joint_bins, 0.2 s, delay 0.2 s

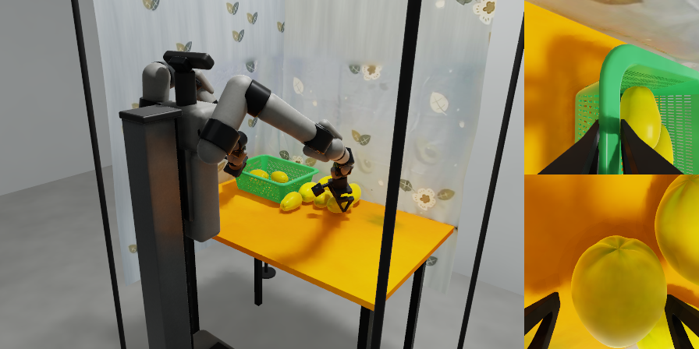R joints -51 30 -58 -58 -48 -24 -43, 564 -202 42, 28 7 -96, 61 76 24, 84. L joints -83 23 -117 -87 -114 -56 -35, 460 250 104, 63 48 -62, 71 -3 70, 16. Camera -812 -937 720, 72 60 -34, 64 -77 0

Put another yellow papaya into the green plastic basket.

129 126 129 131 126 128 129 242 128 128 128 128 128 128 128 26
